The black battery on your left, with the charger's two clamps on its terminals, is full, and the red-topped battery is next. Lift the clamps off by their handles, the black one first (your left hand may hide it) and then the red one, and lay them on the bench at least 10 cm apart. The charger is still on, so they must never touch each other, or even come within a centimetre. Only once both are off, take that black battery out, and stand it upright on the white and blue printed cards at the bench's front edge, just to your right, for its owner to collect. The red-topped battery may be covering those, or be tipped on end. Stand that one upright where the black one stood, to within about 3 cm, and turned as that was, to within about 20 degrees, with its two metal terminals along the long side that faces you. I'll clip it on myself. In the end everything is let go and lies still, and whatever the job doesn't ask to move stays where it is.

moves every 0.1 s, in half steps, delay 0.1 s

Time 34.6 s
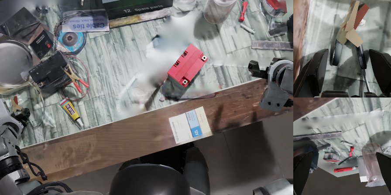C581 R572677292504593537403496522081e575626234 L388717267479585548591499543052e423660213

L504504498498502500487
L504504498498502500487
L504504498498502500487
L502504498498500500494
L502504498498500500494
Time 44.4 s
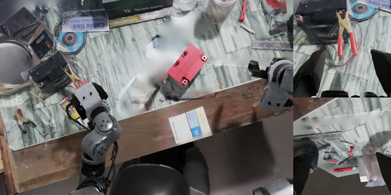C581 R572677292504593537403496522081e575626234 L446695283449553568584513553059e455685213

L485528517
L483530521
L483530521
L483528521
L483520515
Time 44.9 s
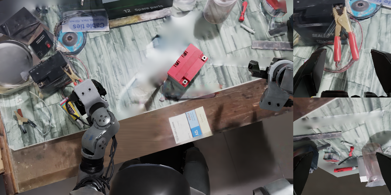C581 R572677292504593537403496522081e575626234 L444700287449553568584513552059e454684214

L485514513
L490506507502498500460
L492502504502496500460
L494500502502496500460
L494500500500498502463
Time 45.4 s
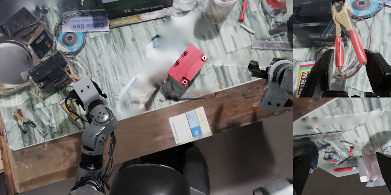C581 R572677292504593537403496522081e575626234 L442703288449553568584513553038e453684215

L496500502500498502463
L496498502500500500463
L500490496
L505484488
L511474481
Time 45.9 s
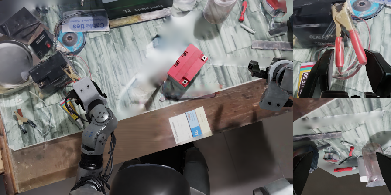C581 R572677292504593537403496522081e575626234 L442703289449553568584513553038e453684215

L517474477
L519474477
L520476475
L515484485
L510494493
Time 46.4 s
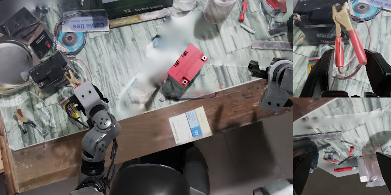C581 R572677292504593537403496522081e575626234 L444697284448552568583513554038e455685213

L506500498
L506500498
L506500498
L506502498
L504502500
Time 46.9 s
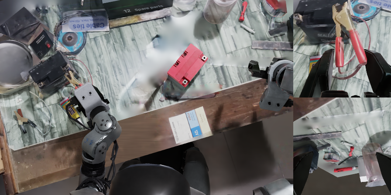C581 R572677292504593537403496522081e575626234 L445696283448552568583513554038e455685213

hold
hold
hold
hold
L506502508496506498490
L513506517490512495490
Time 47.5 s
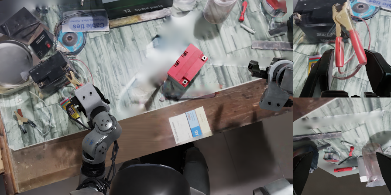C581 R572677292504593537403496522081e575626234 L445696283449553568584513553038e455685213

L520510529484520493490
L522512533481524491490
L524516537477528489490
L528518540475532486490
L528520540473532486490
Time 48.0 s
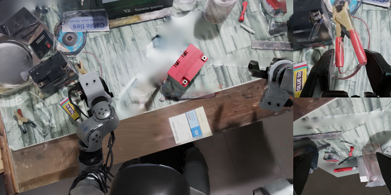C581 R572677292504593537403496522081e575626234 L451697291464563569592512537038e455683223

L530520540473532486490
L530520538473532486490
L528520538473532486490
L528522538473532486490e467452556
L528524536475530486490e467448552
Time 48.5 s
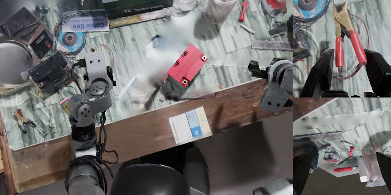C581 R572677292504593537403496522081e575626234 L458700300487578562599507511038e453677236

L526536528479524487490
L525542522483518487490
L509528515492508496490
L499522512498502500490
L499520510
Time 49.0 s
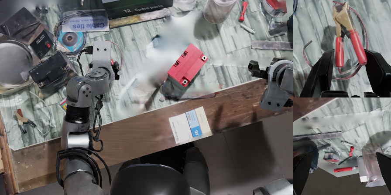C581 R572677292504593537403496522081e575626234 L463708305503586551600500495038e449670243

L497522510502500500490
L493520510
L493508510
L492504508
L492504508
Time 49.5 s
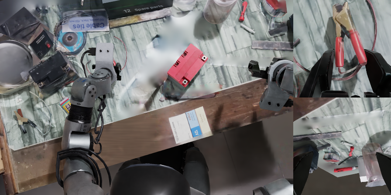C581 R572677292504593537403496522081e575626234 L464713305504586551600500494038e449670243

L492506508
L494506508
L494508508
L494506508
L494502506
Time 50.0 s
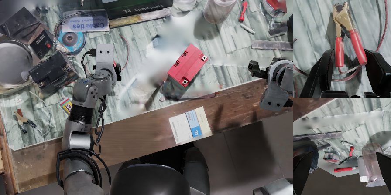C581 R572677292504593537403496522081e575626234 L464715305503586551600500494038e449671242

L496498504
L496496504
L498496504
L498496504
L498496504
L498496504
L498496504
L498496504
L498496504
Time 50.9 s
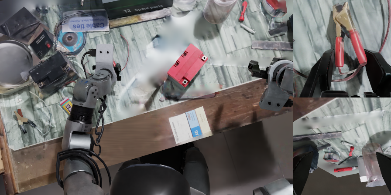C581 R572677292504593537403496522081e575626234 L463716306503586552600500495038e449671242

hold
hold
hold
hold
hold
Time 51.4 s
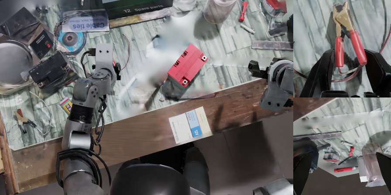C581 R572677292504593537403496522081e575626234 L463715306503585552600500495038e449670242

hold
hold
hold
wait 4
L500500500498500500519
L500502498498500500519
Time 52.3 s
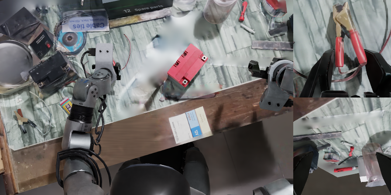C581 R572677292504593537403496522081e575626234 L463715306503585552600500495038e449670242

L500502498500500498517
hold
hold
hold
hold
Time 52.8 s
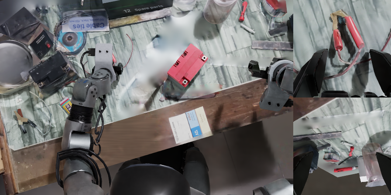C581 R572677292504593537403496522081e575626234 L463715306503585552600500495056e448670243

L498480500498502500500
L496462498498504502500
L486440493494512506509
L479430491494518506509
L461426486487528511514
L453432481483534513509
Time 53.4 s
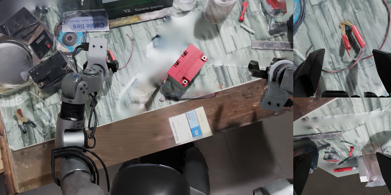C581 R572677292504593537403496522081e575626234 L459704306503586550599503488066e445665245

L445438477481540517513
L442450470477540519509
L432464470477540521506
L428476470477540521500e463410486
L447496477483526515500
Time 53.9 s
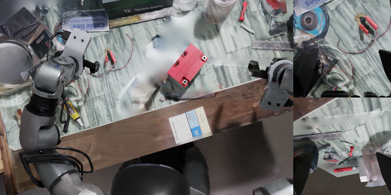C581 R572677292504593537403496522081e575626234 L446688303506592540590512459081e435646247

L443510477483526515500
L437514476483530515500
L433502486491524515500
L431506484489524515500
L427504484489526515500
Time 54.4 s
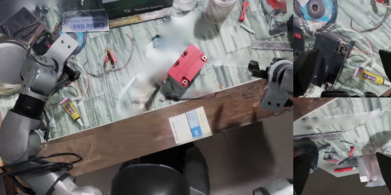C581 R572677292504593537403496522081e575626234 L436688299505595529579515440081e430637244

L431500488491522515500
L437500488491522513500
L444500491493520512500
L442498491495516512500
L452498493495514510500
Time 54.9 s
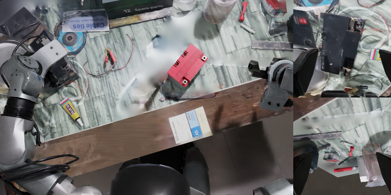C581 R572677292504593537403496522081e575626234 L424689295502598521563515424081e429636241

L464500494496508508500
L468500494498504506500
L472500494498504506500
L472500494498504506500
L472500494498502506500
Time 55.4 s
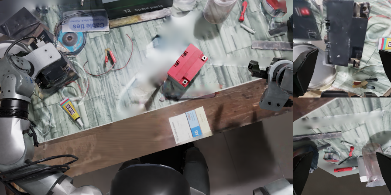C581 R572677292504593537403496522081e575626234 L419689294500598518556515419081e428636241

L474500494498502506500
L474500494498502504500
L474500494498502504500
L478500495
L486500497
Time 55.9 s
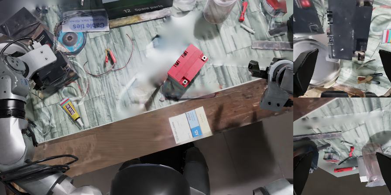C581 R572677292504593537403496522081e575626234 L415689293499598517552515416081e428636241

L488502497
L488500497
L490500497
L490500497
L492500498
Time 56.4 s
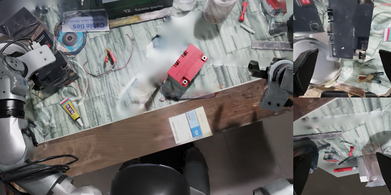C581 R572677292504593537403496522081e575626234 L414689293498599517552515416081e428636241

L494500498
hold
hold
L496510500
L492520500500498502500
L494530504
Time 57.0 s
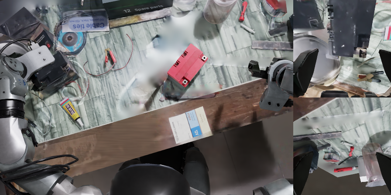C581 R572677292504593537403496522081e575626234 L413690293497599516553515417081e428637241

L498534506
L502538506502500500500
L504538508
L505538510
L505536512
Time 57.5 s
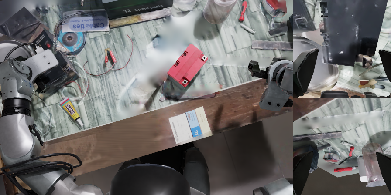C581 R572677292504593537403496522081e575626234 L412699293495599515553516417081e430641243

L503534510
L503534510
L502528508
L504524508
L502512506502498498460
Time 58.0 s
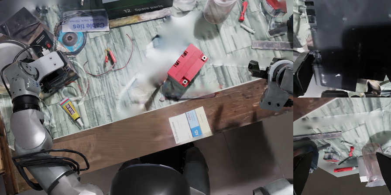C581 R572677292504593537403496522081e575626234 L412707294495599516553516417081e434647246

L502504504502500498460
L504500500500500498460
L504500500500500498460
L502502500500500498460
L506502498498500496490
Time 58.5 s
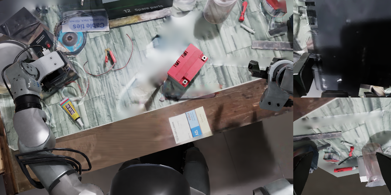C581 R572677292504593537403496522081e575626234 L412708295494598517553517417076e435648247

L508502494
L511500489492500494490
L515500485490500493490
L515500481487500491490
L517500479487502491490
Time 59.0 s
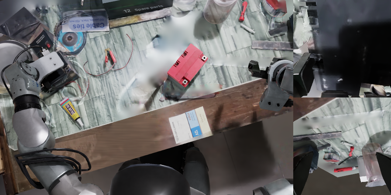C581 R572677292504593537403496522081e575626234 L413708294496599515555515418075e435648247

L515490477487502491490
L519482477487502491490
L517466481488502491460
L517452489492500494460
L510444499496500494460
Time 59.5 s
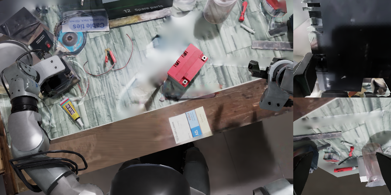C581 R572677292504593537403496522081e575626234 L416707288502600504555503416070e432645245

L504442504500498496460
L502458508504500498460
L497466512508500500490
L497474516510500501490
L497476518510498501490
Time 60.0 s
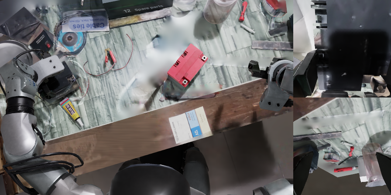C581 R572677292504593537403496522081e575626234 L418701285505600498554496416068e430642243

L495476518510498501490
L495474518510498501490
L497480516508498500490
L499488510
L502494506
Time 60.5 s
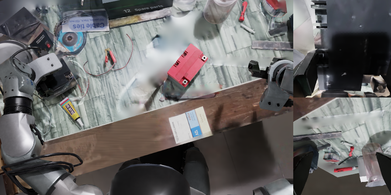C581 R572677292504593537403496522081e575626234 L417699287504600501555499416068e430641243

L502496504
hold
hold
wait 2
L526498496500506498490
L553496493500512498490
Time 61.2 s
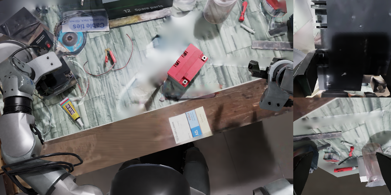C581 R572677292504593537403496522081e575626234 L417698287505600502555499416068e430640243

L579496489498518498490
L591496489500522498490
L587496489500520498490
L581494485500518498490
L583494487500518498490
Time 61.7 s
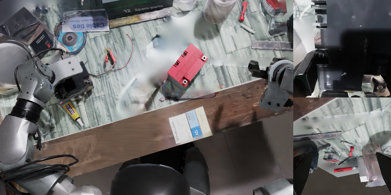C581 R572677292504593537403496522081e575626234 L432697285504600501543499410068e428637241

L589492487500518498490
L565494492500514498490
L565496492500514498490
L571496490500516500490
L587494489502520498490
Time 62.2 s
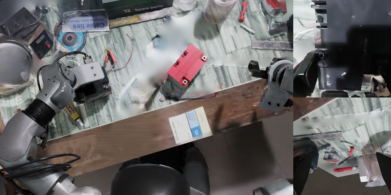C581 R572677292504593537403496522081e575626234 L446696282504600500535499406068e430637243

L569494490500518496490
L565496486500516496490
L565498482502514500490
L583498481502518500490
L598498472500524496490
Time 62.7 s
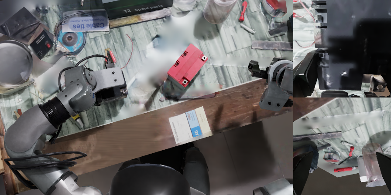C581 R572677292504593537403496522081e575626234 L460695280503600501525500403068e434638247

L592502465500524496490
L580504467502520498490
L553502477500514498490
L560504474498516498490
L564506470500516500490
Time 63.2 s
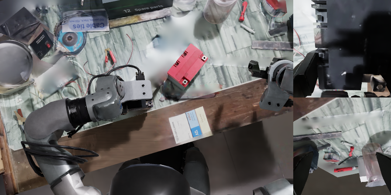C581 R572677292504593537403496522081e575626234 L476696274505600499511498401068e442641253

L584506465502522498490
L562504470498518494490
L554506471498514498490
L558506473502514500490
L582508461498522498490
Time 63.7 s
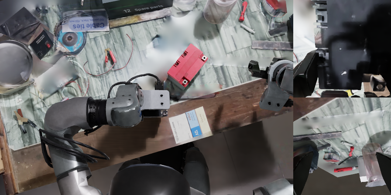C581 R572677292504593537403496522081e575626234 L488697269503600500502500400068e452644257

L562506462494518496490
L552512463494516500490
L558510469500516500490
L578510465500520498490
L558506465496516496490
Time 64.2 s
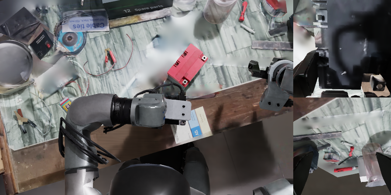C581 R572677292504593537403496522081e575626234 L502698264504600501490501401068e464644260

L546512467494514498490
L539514476498512500490
L547516477500514498490e542488495
L545512477498514496490e534482496
L529518480498510498490
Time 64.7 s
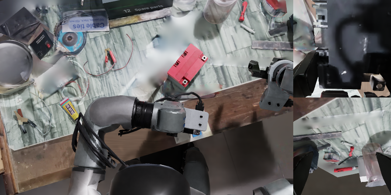C581 R572677292504593537403496522081e575626234 L511700260504600499482499402068e473643259

L517524477494506500490
L515524477494506498490
L519520479496506496490
L515514481496506498490e512488499
L513514485498506498490e510484499
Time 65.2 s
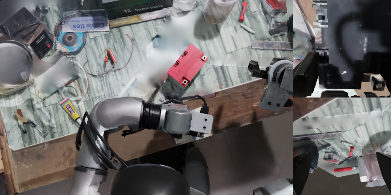C581 R572677292504593537403496522081e575626234 L514702258504600498480499402068e476643259

L509520485496506498490
L507524480494504498490
L505528480494504498490
L505526480496506500490
L505522478496506500490
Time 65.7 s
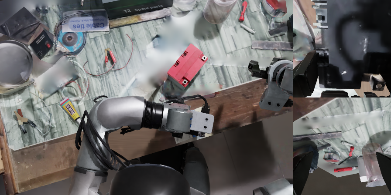C581 R572677292504593537403496522081e575626234 L515703259505600499479500402068e477640259

L505520478496506500490
L507518478496506500490
L507518478496506498490
L507518478496506498490
L507518478496506498490
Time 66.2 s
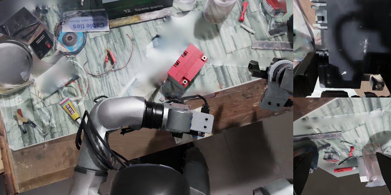C581 R572677292504593537403496522081e575626234 L515704259504600499480500402068e477640259

L507518480496506500490
L507518480496506500490
L505516480494506494490
L503516480495506490490
L503516482493506486490
L503512484493506486490
L505512484493506486490
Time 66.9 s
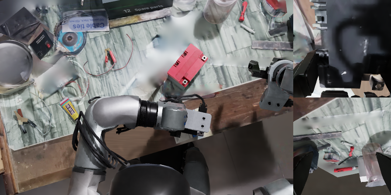C581 R572677292504593537403496522081e575626234 L515705259510600498480500402068e474641259

L505510484495506488490
L509510485496506492490
L509514483496506494490
L509514483496506496515
L509512483496504496515
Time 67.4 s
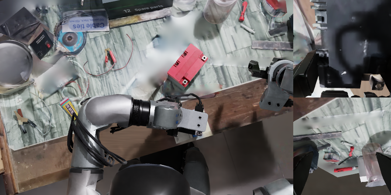C581 R572677292504593537403496522081e575626234 L514705259514599497479500402068e471642260

L507512482496504498513
L497514480494504502500
L497516478494504504500
L497514480494504502500
L497508488
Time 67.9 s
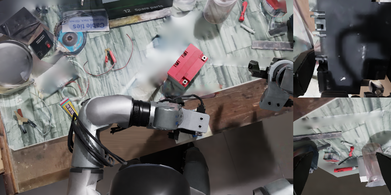C581 R572677292504593537403496522081e575626234 L516706259517598497478501402081e471642260

L496486494
L500464498
L500440500498498500500
L502428498498496498500
L502434506496488496500
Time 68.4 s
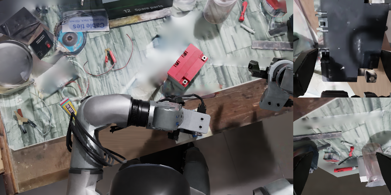C581 R572677292504593537403496522081e575626234 L515700259516599497478501403081e470639260

L503444512496482494500
L506462526497472490500
L508476537499464486500e482484501
L507486545499460484500e480492501
L507492545499458484500
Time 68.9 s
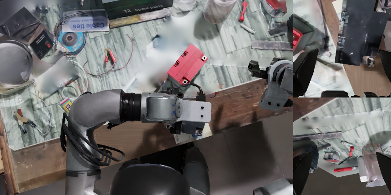C581 R572677292504593537403496522081e575626234 L516691264523597500494501400081e467634260

L507496547499458484500
L507494547499456482500
L509492549501456480500
L509490549503456482500
L511490551505456482500
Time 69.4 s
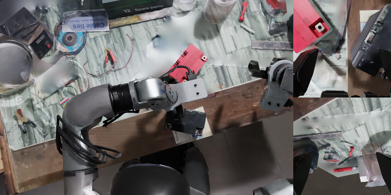C581 R572677292504593537403496522081e575626234 L516691274531594510526501403081e464637260

L509490551505456482500e494536498
L509490551507456482500e496544498
L509486547507460484500
L508482537507472488500
L508488527505478488500
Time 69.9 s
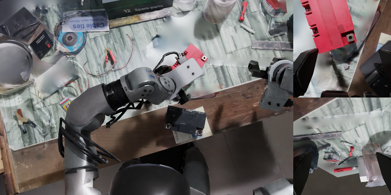C581 R572677292504593537403496522081e575626234 L517690285535590525555502417081e463644260

L507492522503480490500e506528496
L507492522503480490500e510532495
L505490522504484492500
L501488520506488496500
L503492514504490496500
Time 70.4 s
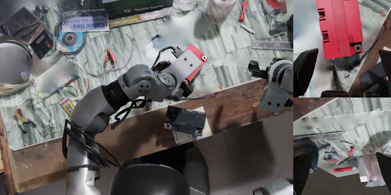C581 R572677292504593537403496522081e575626234 L517690289536588531566500425081e463648259

L505494512502490494500
L505494512500488494500e512522495
L505494512502488494500e514524493
L503494510502492496500
L497492512504496498500
